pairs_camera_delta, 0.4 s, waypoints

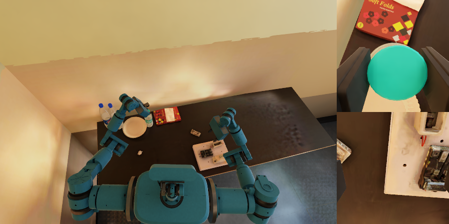R 317 172 1315, -17 58 80, 34 80 -50, 71. L -153 -4 1350, 37 27 89, 55 71 -44, 34. Camera 1344, 0 -54 -84

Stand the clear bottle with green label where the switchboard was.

R: position x=+0 y=+0 z=+0 grip=+1 | L: position x=+40 y=-19 z=-74 rotation rx=+0.4 ry=+0.5 rz=-0.1 grip=-34
